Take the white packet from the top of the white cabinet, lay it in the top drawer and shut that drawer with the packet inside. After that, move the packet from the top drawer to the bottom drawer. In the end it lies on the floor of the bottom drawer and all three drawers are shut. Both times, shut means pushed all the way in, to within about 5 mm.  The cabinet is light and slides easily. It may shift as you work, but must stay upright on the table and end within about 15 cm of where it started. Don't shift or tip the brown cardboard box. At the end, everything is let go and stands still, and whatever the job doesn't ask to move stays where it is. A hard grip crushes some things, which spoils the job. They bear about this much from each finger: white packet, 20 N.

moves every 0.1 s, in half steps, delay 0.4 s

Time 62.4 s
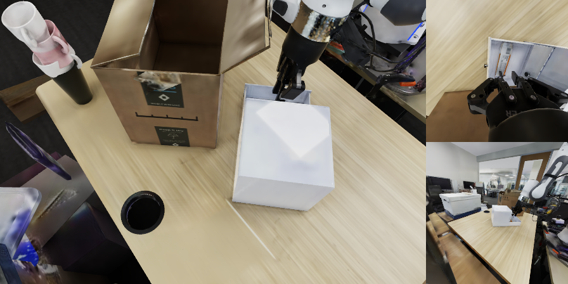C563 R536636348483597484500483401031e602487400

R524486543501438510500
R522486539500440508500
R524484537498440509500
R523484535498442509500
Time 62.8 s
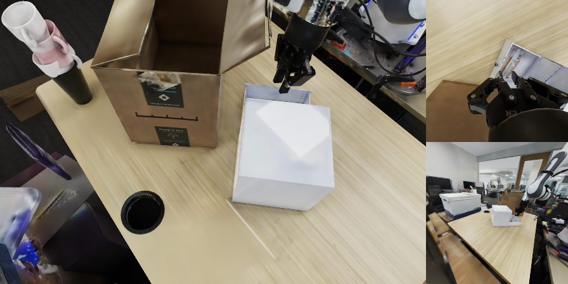C563 R538636355483597482528487405031e607486400

R523484533496442507500
R523488527496442507500
R522490523494442508500
R518498519495442510500
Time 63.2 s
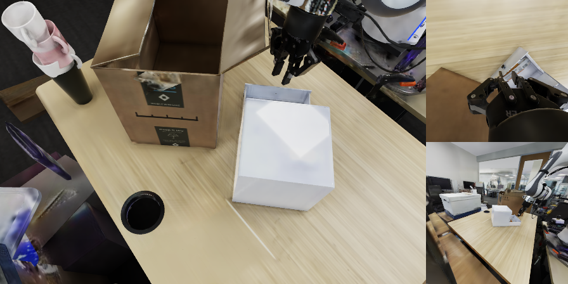C563 R539637361484597479552490415031e608486401

R516506518495442510500
R512520513494442508500
R506534506496442507500
R500548500496442507500
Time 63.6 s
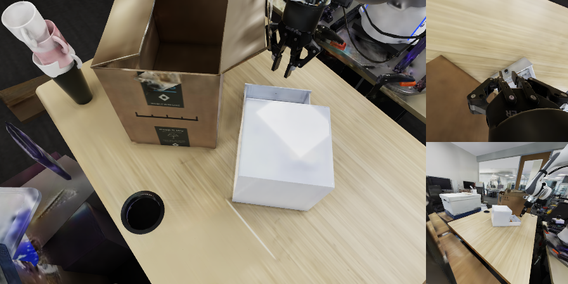C563 R540638367488596476576493435031e608485402

R491556492496444507500
R483550463492452507500
R475544439487462506500
R473526412485476505500e436530482
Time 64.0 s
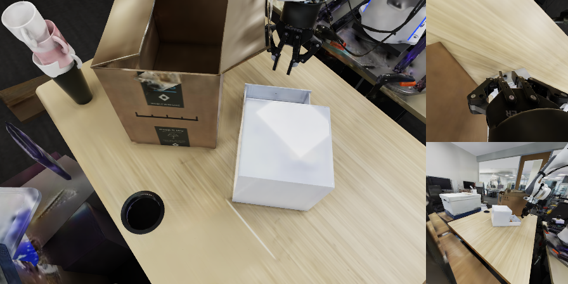C563 R542641370491596473591497459031e605486402

R473512397483486505500e449526482
R476504394485492505500
R476498394485496507500
R476496394487498506500
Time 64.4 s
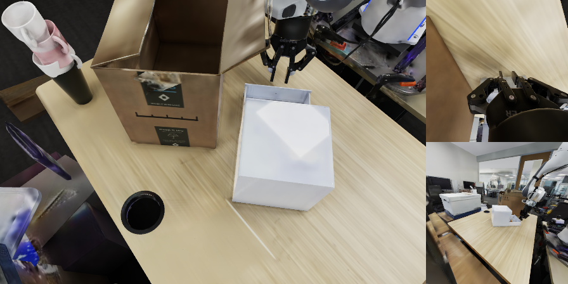C563 R541647368495596471598499480031e597489400

R475496399487500506500
R479498398487500506500
R483498395489500505500
R489500422494500506500
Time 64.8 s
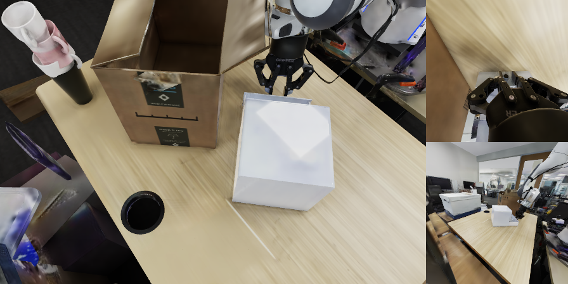C563 R539650355497593464599498486031e590492397

R492500433495500506500
R497498442
R498498459
R500496471
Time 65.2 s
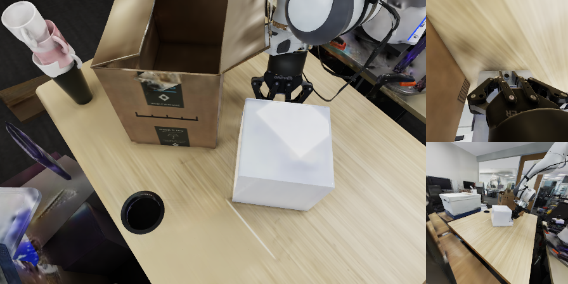C563 R536649341496591458599498486031e586495394

R501496483
R501496489
R502494491
R502494491
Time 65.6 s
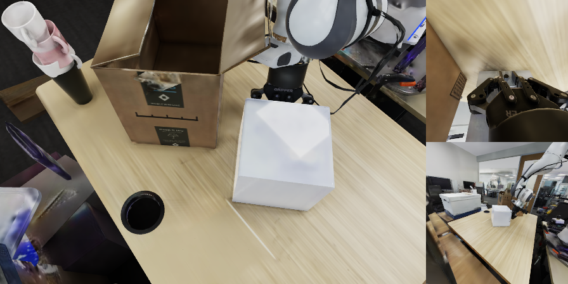C563 R535650333495590456599498486031e584497392

R506484519503498503500
R509474550507498502500
R513468569506498500500
R520434586512500507540
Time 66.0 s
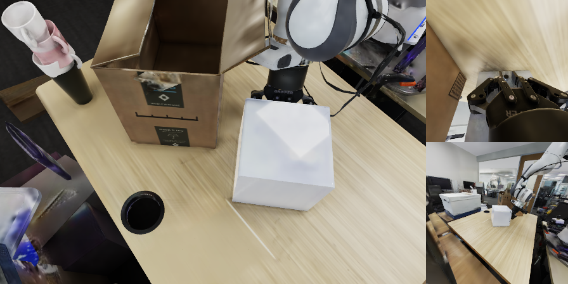C563 R535650331495590456599498485031e584498391

R527400588518502511540
R531370581522502516540
R537350574523502522540
R545344572524502524535
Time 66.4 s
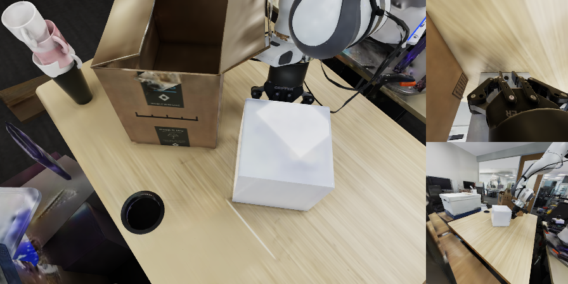C563 R535649335494591459599500486033e587496392

R550346577526504523526
R546392570520504517517
R542438562515506508508
R532478557511506501500
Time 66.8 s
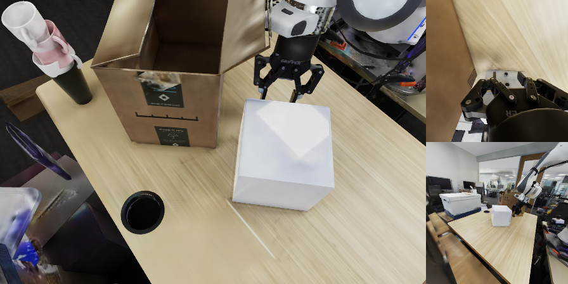C563 R535634343486594467599510487066e603488398

R524500545507504496500
R517506537506502494500
R515508529506502494500
R511502524505502496500
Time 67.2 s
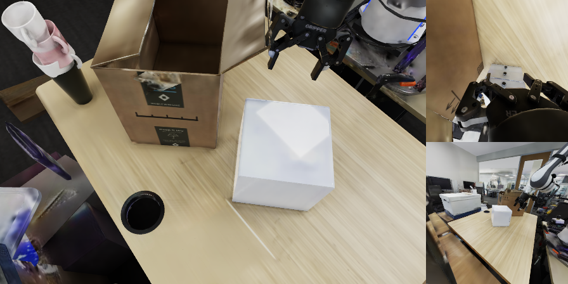C563 R538617347476593474597521487088e626483405

R510498514
R508496506
R506496500
hold
